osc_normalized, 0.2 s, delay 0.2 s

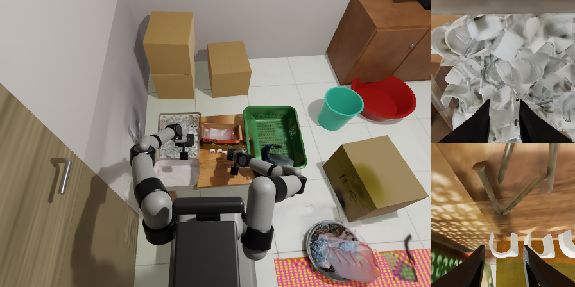R 492 -153 26, 56 -11 -82, 18 98 0, 38. L 523 136 90, 27 -1 -96, 0 100 -1, 27. Camera -177 -12 1292, 50 -1 -86, -2 -100 0

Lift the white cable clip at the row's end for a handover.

[0.000, 0.000, 0.000, 0.000, 0.000, 0.000, 0.15, 0.000, 0.000, -0.003, 0.000, 0.000, 0.000, 0.51]
